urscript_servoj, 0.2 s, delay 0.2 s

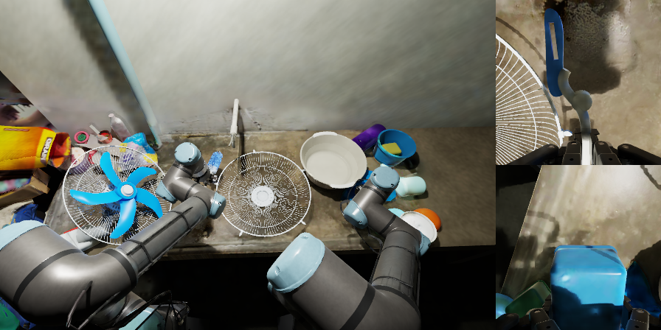R joints 44 -96 130 -138 -95 20, 385 -521 137, 10 -24 -96, 92 40 0, 68. L joints 59 -83 117 -137 -86 -14, 535 132 129, 22 -6 -97, 28 96 1, 11. Camera 5 -29 1058, 55 -2 -84, -3 -100 0
servoj([0.7639, -1.6741, 2.2603, -2.4038, -1.6652, 0.3441]) # right
rq_move(56) # right
servoj([1.0375, -1.4444, 2.0387, -2.3843, -1.5088, -0.2390]) # left
rq_move(223) # left

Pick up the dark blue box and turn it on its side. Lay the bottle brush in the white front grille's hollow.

rq_move(171) # right
servoj([0.8458, -1.3158, 1.8810, -2.3279, -1.5789, 0.0466]) # left
rq_move(255) # left
